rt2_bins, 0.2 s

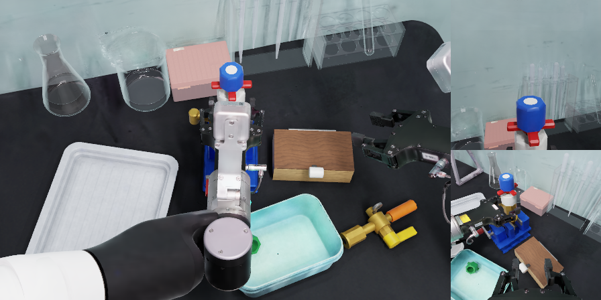R 492 -200 215, 66 56 -50, 65 -76 0, 36. L 607 -29 145, 97 -18 -15, -18 -98 1, 53. Camera 98 59 852, 52 -8 -85, -15 -99 0

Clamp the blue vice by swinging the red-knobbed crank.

0 128 128 128 128 128 128 123 127 128 129 128 128 128 56
